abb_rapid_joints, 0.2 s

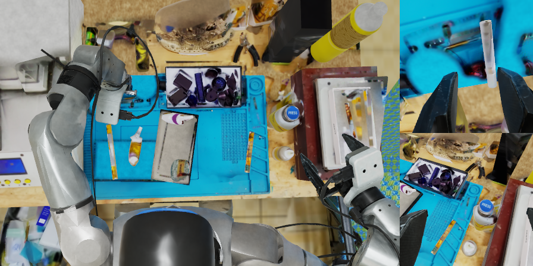R joints 36 -63 -98 -34 66 83 58, 164 -278 269, 75 33 -57, 39 -92 -3, 82. L joints -107 35 -127 39 25 -64 -21, 313 122 52, 0 2 -100, 20 98 2, 29. Camera 146 -1 901, 7 -8 -99, -1 -100 8
T_ROB_R: MoveAbsJ [36.1,-63.2,-97.7,-34.4,66.0,83.3,57.8], vmax, fine, tool0;
T_ROB_R: g_MoveTo 82.2;
T_ROB_L: MoveAbsJ [-107.4,35.2,-126.9,38.9,25.1,-63.9,-21.1], vmax, fine, tool0;
T_ROB_L: g_MoveTo 28.9;

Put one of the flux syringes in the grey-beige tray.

T_ROB_L: MoveAbsJ [-105.4,36.3,-129.5,44.9,15.3,-64.6,-26.3], vmax, fine, tool0;
T_ROB_L: g_MoveTo 27.9;
